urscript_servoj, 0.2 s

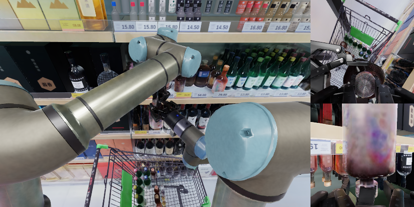R joints 92 -71 136 -246 -59 1, 523 -21 1420, 84 54 0, -54 84 0, 63. L joints 45 -70 65 -79 -89 13, 525 -21 1425, -7 11 -99, 84 54 0, 32. Camera 5 13 1871, 75 -4 -66, -4 -100 1
servoj([1.5988, -1.2384, 2.3788, -4.2918, -1.0359, 0.0113]) # right
rq_move(73) # right
servoj([0.7853, -1.2213, 1.1389, -1.3702, -1.5461, 0.2297]) # left
rq_move(162) # left

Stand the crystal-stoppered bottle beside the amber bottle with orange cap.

rq_move(85) # right
rq_move(254) # left
